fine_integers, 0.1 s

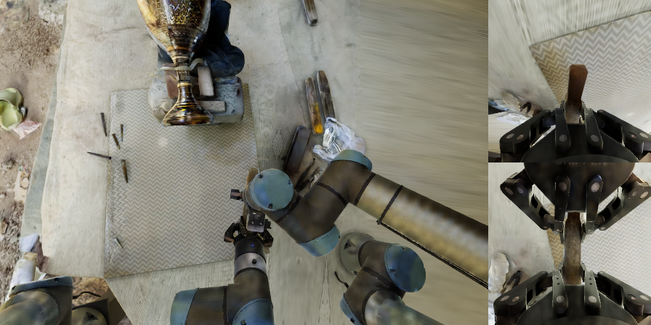R 282 -111 119, 0 0 -100, 34 94 0, 40. L 216 -86 118, 53 -19 -83, 34 94 0, 35. Camera 267 -7 820, 18 -15 -97, -22 -97 11
28182,-11082,11868,-5449,-30918,-40,3998,21640,-8585,11829,4477,25139,-1332,3547

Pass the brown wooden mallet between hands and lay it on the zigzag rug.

28157,-11085,11860,-5452,-30925,-47,598,21641,-8585,11831,4484,25135,-1300,12
